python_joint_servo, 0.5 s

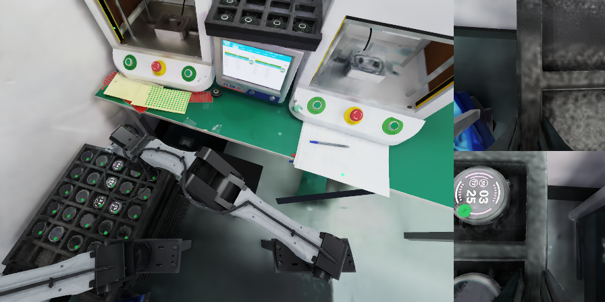R joints 60 170 144 -29 -7 -13, 316 348 -89, 17 53 -83, 96 -28 2, 15. L joints 105 123 52 -2 15 29, -58 597 -91, 17 34 -93, 96 -28 7, 15. Camera 52 2 569, 42 0 -91, 0 -100 0
right.servo_j([1.040, 2.974, 2.505, -0.514, -0.121, -0.219])
right.gripper.move(0.015)
left.servo_j([1.837, 2.155, 0.909, -0.036, 0.256, 0.501])
left.gripper.move(0.015)

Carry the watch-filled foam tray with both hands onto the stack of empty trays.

right.servo_j([1.040, 2.989, 2.526, -0.529, -0.124, -0.222])
right.gripper.move(0.030)
left.servo_j([1.837, 2.166, 0.910, -0.017, 0.251, 0.496])
left.gripper.move(0.031)
